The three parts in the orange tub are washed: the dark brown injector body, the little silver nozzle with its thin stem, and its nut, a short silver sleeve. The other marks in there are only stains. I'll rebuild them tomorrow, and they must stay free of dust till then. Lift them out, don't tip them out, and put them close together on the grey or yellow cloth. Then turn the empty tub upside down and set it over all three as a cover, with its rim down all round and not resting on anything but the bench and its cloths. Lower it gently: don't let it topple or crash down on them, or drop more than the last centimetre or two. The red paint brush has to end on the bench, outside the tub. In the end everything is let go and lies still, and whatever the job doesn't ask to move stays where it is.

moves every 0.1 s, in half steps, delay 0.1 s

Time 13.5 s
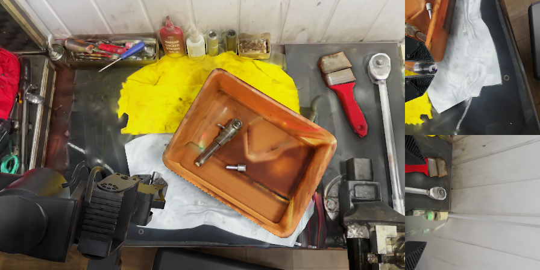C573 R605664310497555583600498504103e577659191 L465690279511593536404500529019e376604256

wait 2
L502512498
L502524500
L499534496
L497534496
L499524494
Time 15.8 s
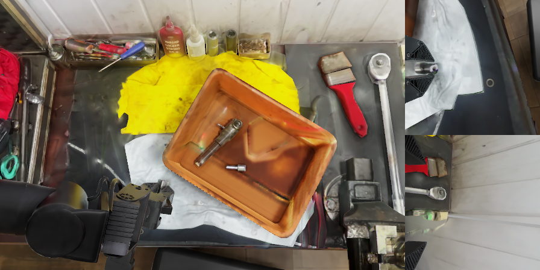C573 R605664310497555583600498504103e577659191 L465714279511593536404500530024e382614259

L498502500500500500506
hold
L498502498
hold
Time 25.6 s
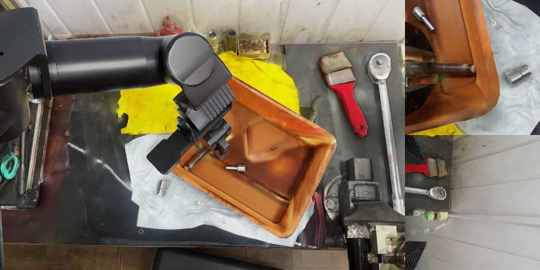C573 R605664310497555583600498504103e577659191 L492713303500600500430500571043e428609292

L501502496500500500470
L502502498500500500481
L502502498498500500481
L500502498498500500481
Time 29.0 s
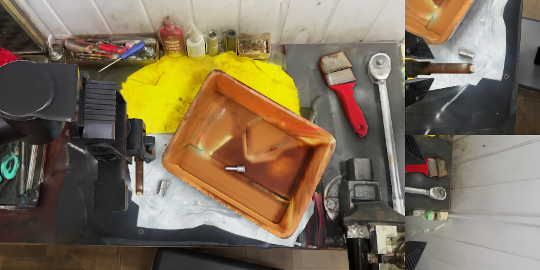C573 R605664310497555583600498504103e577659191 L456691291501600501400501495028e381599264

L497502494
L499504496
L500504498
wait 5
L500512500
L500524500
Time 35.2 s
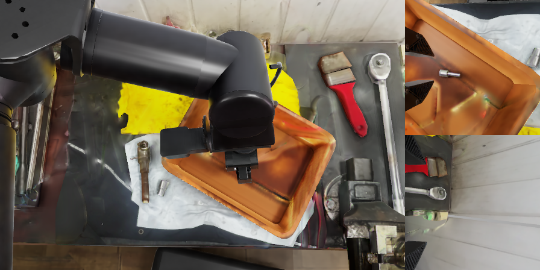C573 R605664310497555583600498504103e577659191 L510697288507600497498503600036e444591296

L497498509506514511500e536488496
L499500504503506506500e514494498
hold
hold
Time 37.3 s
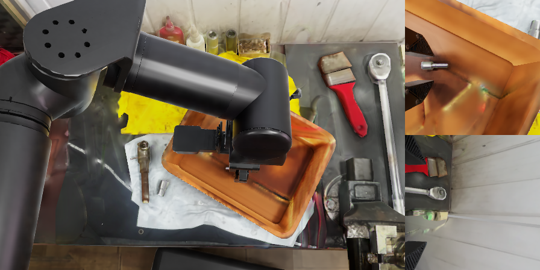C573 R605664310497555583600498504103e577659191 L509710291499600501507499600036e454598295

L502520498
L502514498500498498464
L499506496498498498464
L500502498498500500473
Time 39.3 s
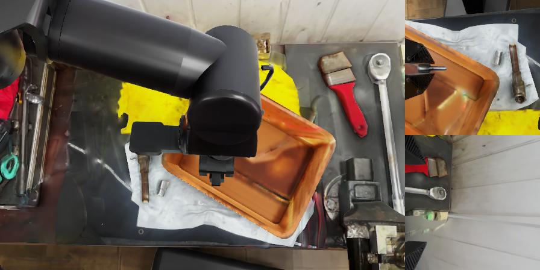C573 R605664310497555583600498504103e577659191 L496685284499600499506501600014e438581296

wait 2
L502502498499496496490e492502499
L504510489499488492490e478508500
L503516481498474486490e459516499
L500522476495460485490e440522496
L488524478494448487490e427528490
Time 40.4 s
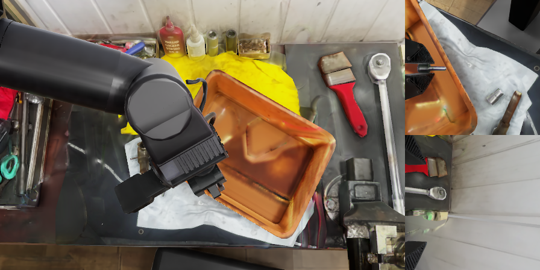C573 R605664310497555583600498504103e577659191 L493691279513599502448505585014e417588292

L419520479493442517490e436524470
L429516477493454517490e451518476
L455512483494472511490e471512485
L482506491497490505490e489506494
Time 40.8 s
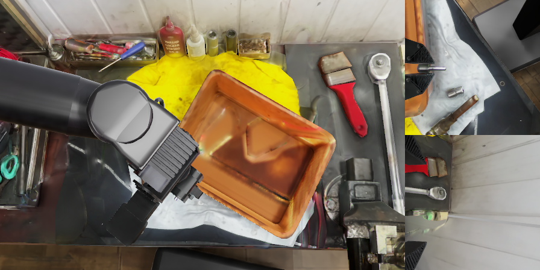C573 R605664310497555583600498504103e577659191 L479694276501600501420500559014e406591287

L495502497
hold
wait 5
L500512500
L500524500
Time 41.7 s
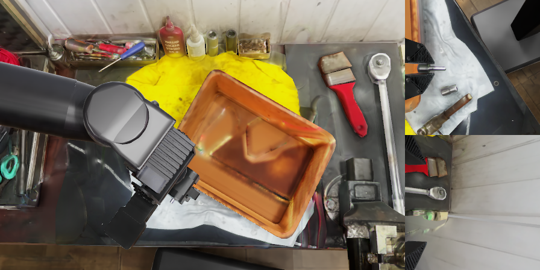C573 R605664310497555583600498504103e577659191 L477695276500600500418500557014e405592286

L500532498
L497530496
L498528498
L498530498
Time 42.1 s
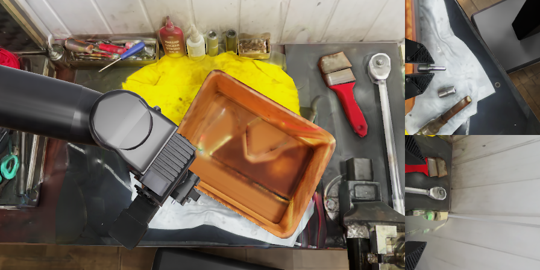C573 R605664310497555583600498504103e577659191 L477700276500600500418500557014e406595287

L498532498
L497534496
L500534498
L498532498
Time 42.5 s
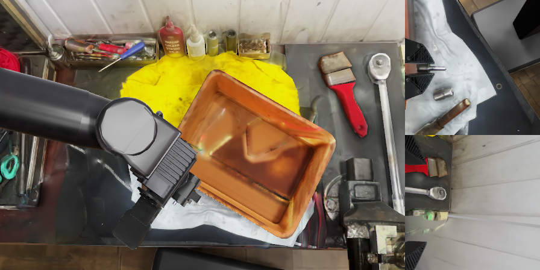C573 R605664310497555583600498504103e577659191 L477705276500600500418500557014e407597287

L498522498
L498524498
L500528500
L498532498
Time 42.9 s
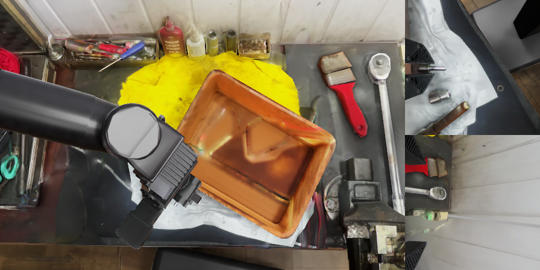C573 R605664310497555583600498504103e577659191 L477710276500600500418500557014e408600287

L497524496
L497518496
L500516498
L498510500500500500515
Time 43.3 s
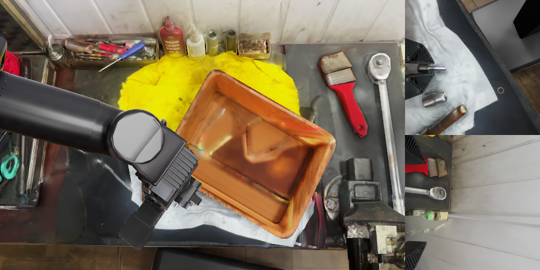C573 R605664310497555583600498504103e577659191 L477714275500600500418500557014e410602288

L498504500500500500515
L498502500500500500513
L498502500500500500506
hold
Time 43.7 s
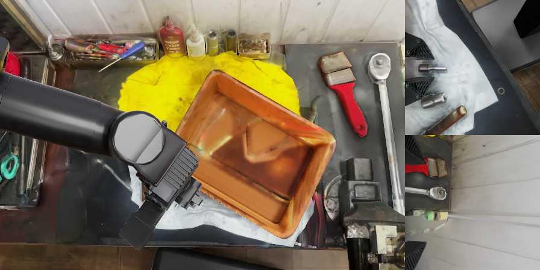C573 R605664310497555583600498504103e577659191 L477715275500600500418500557026e410602288

hold
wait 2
L500484502
L500466500
L502442502
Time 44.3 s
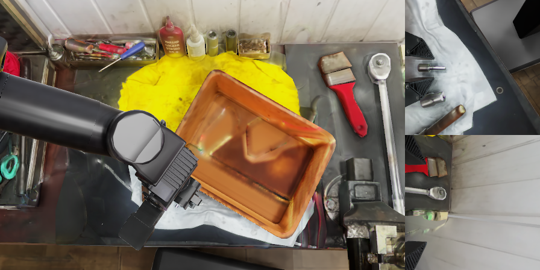C573 R605664310497555583600498504103e577659191 L477714275500600500418500557027e409601287

L503426504
L505434507502502498508
L505446507502502498508
L503470506502500500506
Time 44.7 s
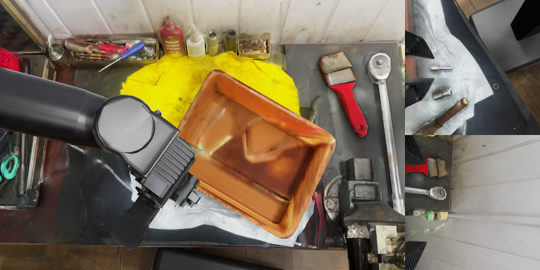C573 R605664310497555583600498504103e577659191 L477702275500600499418500557031e406596287

L503488506
L502496502
L502496500
hold
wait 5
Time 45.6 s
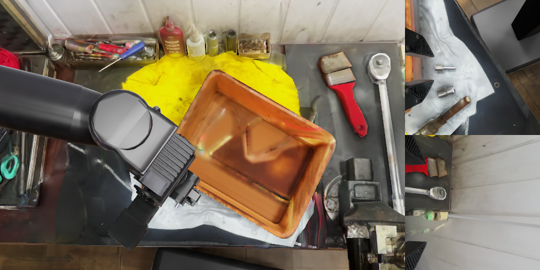C573 R605664310497555583600498504103e577659191 L477699275500600500418500557035e405594286

L503500495498498498500e500498500
L513496480491494495500e502496502
L525492455480488491500e502494502
L536488437473480486500e502490502
L547480429469472485500e502486502
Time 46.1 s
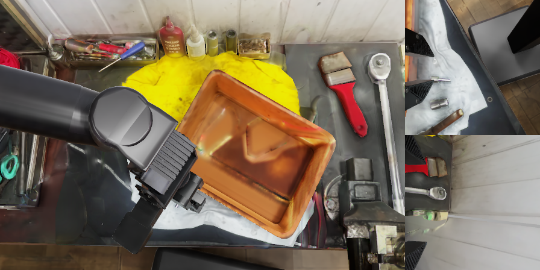C573 R605664310497555583600498504103e577659191 L480698271504600493415507552035e405594286

L555472428465466484500e503484504
L564466435463460482500e505482503
L568464444463454482500e505478503
L567464463465448486500e504476501
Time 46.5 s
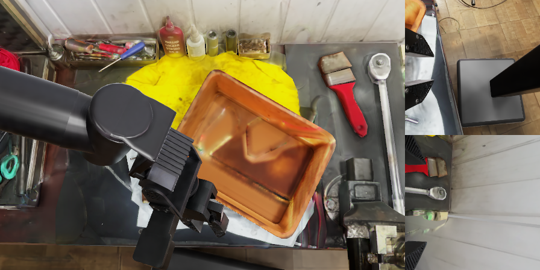C573 R605664310497555583600498504103e577659191 L493692256522593471407530524035e405591287

L560468484470444489500e502476502
L551478504474440492500e502474500
L536490520477440498500e502474500
L518502537484440503500e502474500
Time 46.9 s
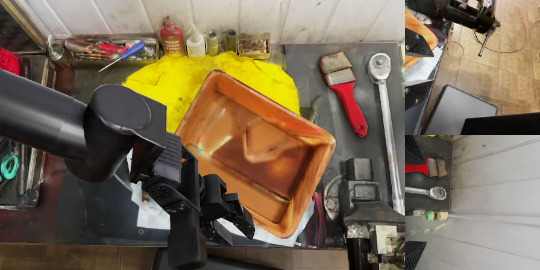C573 R605664310497555583600498504103e577659191 L508685253548581465413539469035e406585287

L500514549491442506500e502474498
L482522548493446509500e500476498
L465528548498450514500e502478498
L457530544501458516500e502480498
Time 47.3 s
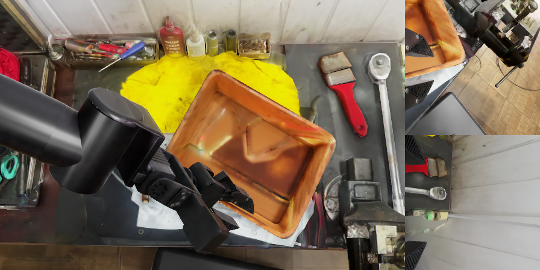C573 R605664310497555583600498504103e577659191 L507688263556581483433531432035e406581286

L453528536502466514500e502482498
L452524530504474513500e500486498
L461518519502482512500e500488498
L477510510501490506500e500492500
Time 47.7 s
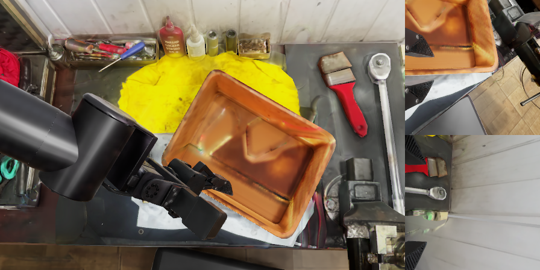C573 R605664310497555583600498504103e577659191 L498693270550587497449526418035e406578286

L491504506e502496500
L496502501
hold
hold
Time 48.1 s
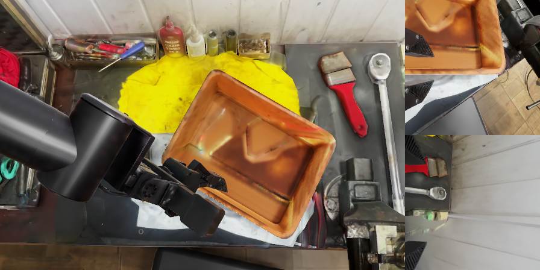C573 R605664310497555583600498504103e577659191 L496694271549587498451526417035e406577286

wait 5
L506512499
L510522498
L512528496
L512526496
L513526496
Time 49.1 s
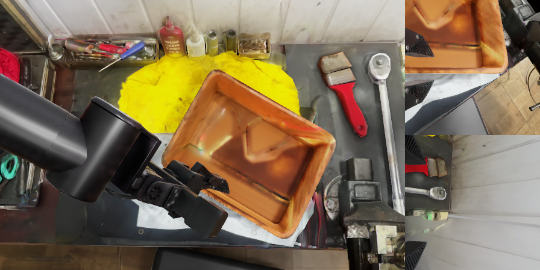C573 R605664310497555583600498504103e577659191 L498698271548587499450526417035e409580288

L516526497
L516528497
L516528497
L512522496
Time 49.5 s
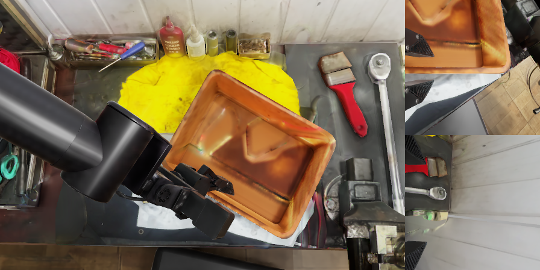C573 R605664310497555583600498504103e577659191 L500702271548587499450526417035e413583290

L508510497498500500465
L504502499500500500465
L502500502500500500474
L502500500500500500493
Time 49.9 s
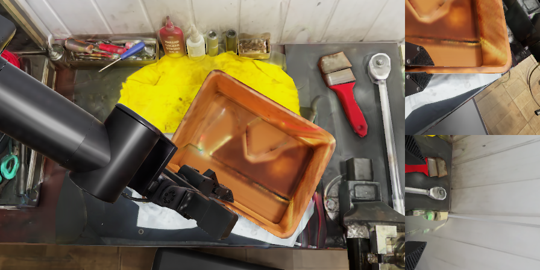C573 R605664310497555583600498504103e577659191 L502705271548588499450526417005e415586291

hold
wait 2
L500474500498500498497
L500448502497498494497
L503430518493494481497
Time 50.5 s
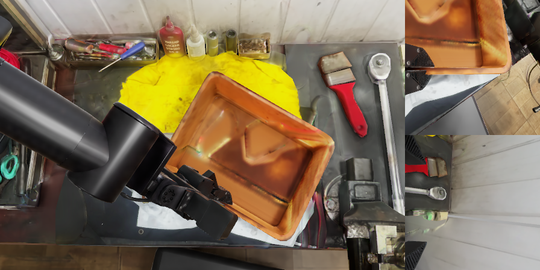C573 R605664310497555583600498504103e577659191 L501702270548588497450524417003e412584290

L501428532487490470497
L489432544485486468497
L486434551483486468497
L485434553480488467497
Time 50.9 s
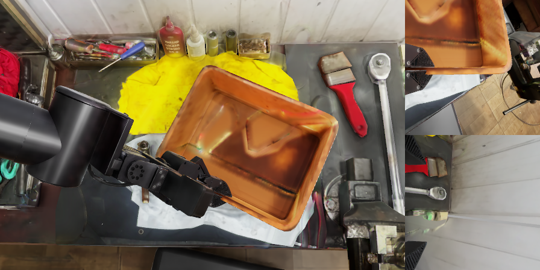C573 R605664310497555583600498504103e577659191 L500689273564576489458522412003e396582280

L481436554481488469497
L479438554479488471497
L478436552477492471497
L476440551475492474497
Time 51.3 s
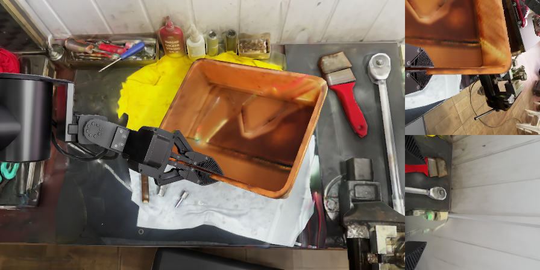C573 R605664310497555583600498504103e577659191 L497676281579558481467514406003e384586269

L476442549474492476497
L477442544472494476497
L479444542472494476497
L478448540470494479497
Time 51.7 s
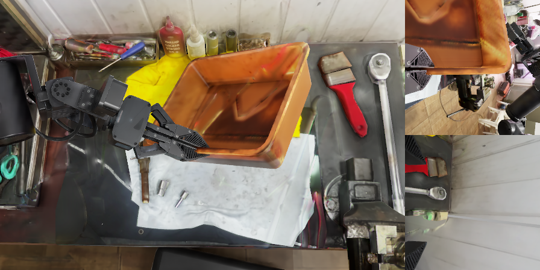C573 R605664310497555583600498504103e577659191 L492665289588539474473498404003e382588267

L477448534468496481497
L479450532471496483497
L481450532471494483497
L483452529469494485497
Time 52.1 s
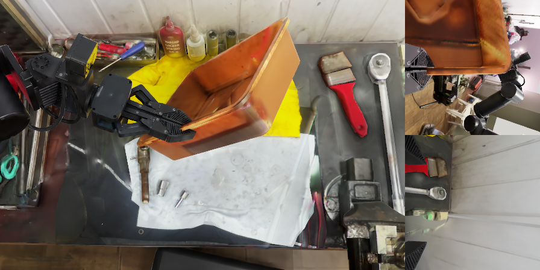C573 R605664310497555583600498504103e577659191 L487656294593523470474480406003e382590267

L482456527467494485497
L482456525467492485497
L482458523467492487497
L481456521467492487497
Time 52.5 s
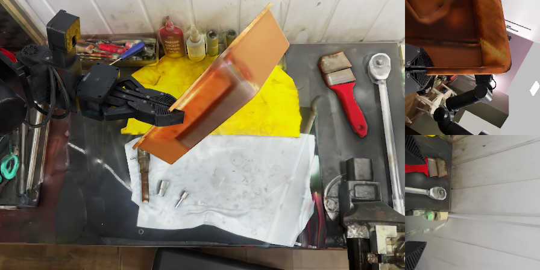C573 R605664310497555583600498504103e577659191 L483648299595505471475459412003e382591267

L484454523469492487497
L490468516485494492497
L497484509
L501488504
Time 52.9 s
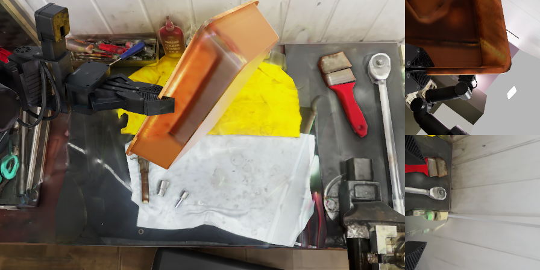C573 R605664310497555583600498504103e577659191 L480642302597494476477442422003e381590265

L500490502
L500490502
L501490504
L500492502
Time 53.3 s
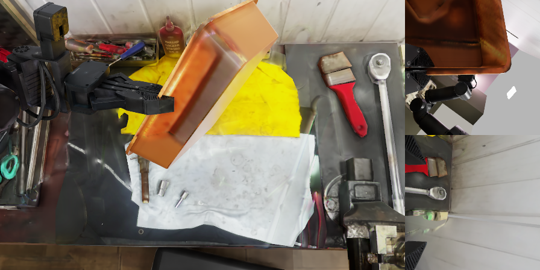C573 R605664310497555583600498504103e577659191 L480642302597494476477443421003e380590265

L500494502
L500496502
hold
hold
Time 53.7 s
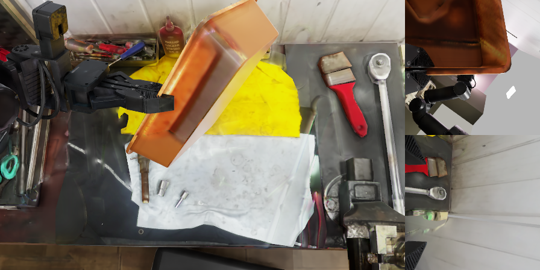C573 R605664310497555583600498504103e577659191 L480641302597493476477443421003e380590264

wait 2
L495488505485498494497
L488478510470494491497
L486484511464492492497
L485488509464490492497
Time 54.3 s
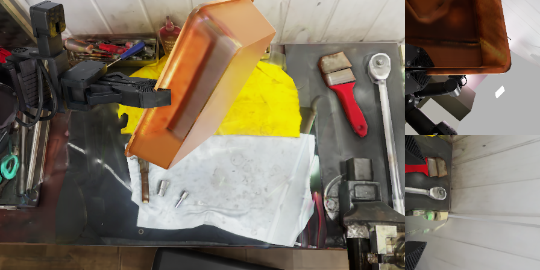C573 R605664310497555583600498504103e577659191 L479638304597487479476436427003e380590264

L487498504464490492497
L487502504464490492497
L488510500463490494497
L489516498463490494497
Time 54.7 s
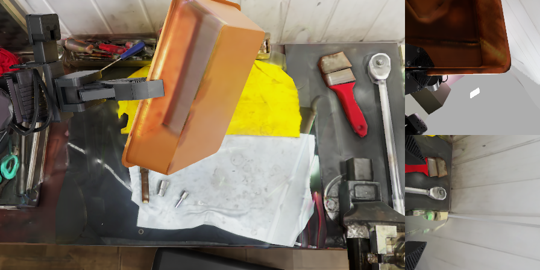C573 R605664310497555583600498504103e577659191 L476636307597476493476419446003e378591261

L489526498462488492497
L491532495462488492497
L492536491463490494497
L494536491465490496497
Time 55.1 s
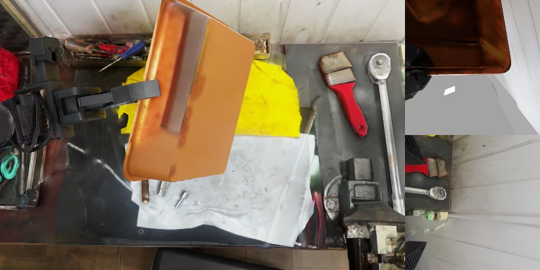C573 R605664310497555583600498504103e577659191 L474640308595470509475410465003e377593259

L496528490475494498497
L498530488477494498497
L497532492475492496497
L498536488475494496497
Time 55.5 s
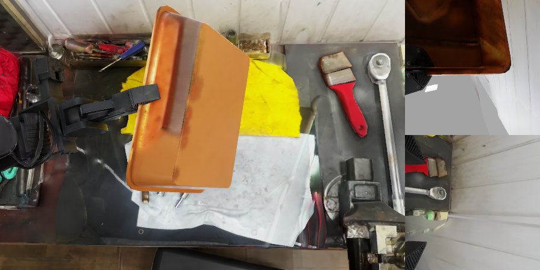C573 R605664310497555583600498504103e577659191 L473644308593470521474406480003e377595259

L502534486477494496497
L502534486479496495497
L502536486481496497497
L502538488481496497497
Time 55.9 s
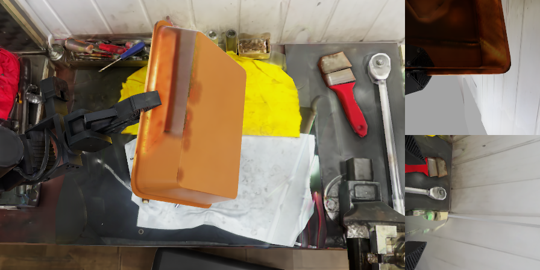C573 R605664310497555583600498504103e577659191 L473650308591471530472404492003e378596260

L502526488486498498497
L502526486488498500497
L500530490486496498497
L502534486485496496497
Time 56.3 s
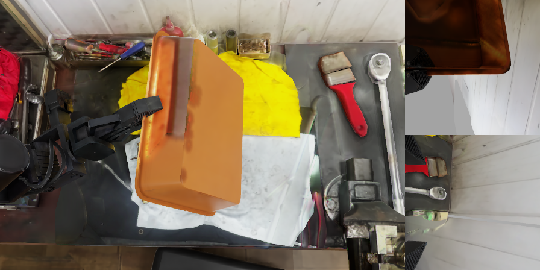C573 R605664310497555583600498504103e577659191 L473655307589473536471404499003e379598262

L504530485488498498497
L504526489492500499497
L503522493
L503522493
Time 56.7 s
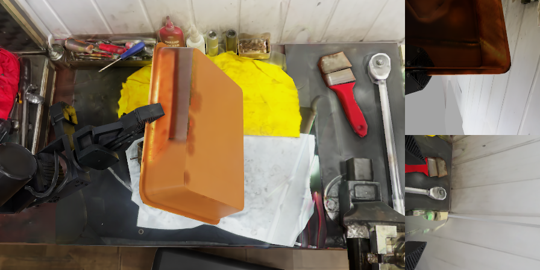C573 R605664310497555583600498504103e577659191 L473660306588474540470405504003e381600264

L503522491
L501510492498504500514
L499496494498502500511
L495488497500502500522
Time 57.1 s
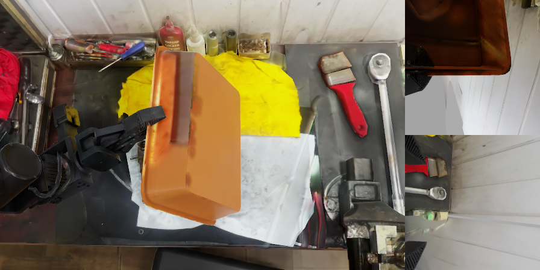C573 R605664310497555583600498504103e577659191 L473662306588474540470405505008e382601265

L495488495498502500516
L497488496498500500525
L497488496498500500518
L487502496497502507512
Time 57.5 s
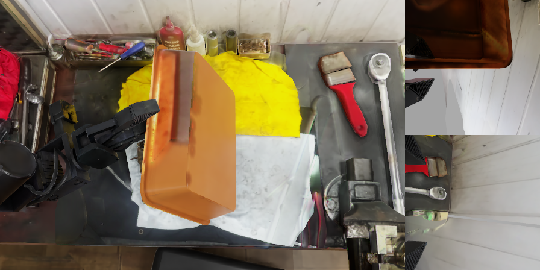C573 R605664310497555583600498504103e577659191 L472659307588473540469405504030e381600263

L477518494498502512500
L471524495498502514500
L475524496498502514500
L475524498500500514500
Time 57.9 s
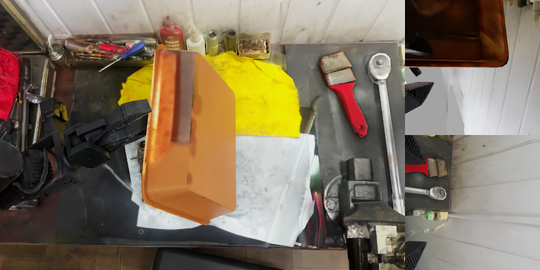C573 R605664310497555583600498504103e577659191 L469660307590479539476403504041e377598259

L475526496499500516500
L473530494499502516500
L479520495500500510500
L481524497499500516522
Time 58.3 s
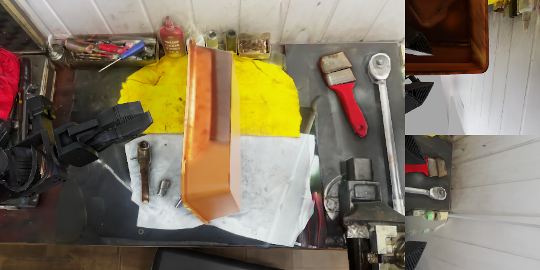C573 R605664310497555583600498504103e577659191 L465663307591487538485401503041e374597254

L477528496498502523522
L482516499498502514517
L486516502500500514529
L490528500500502522525
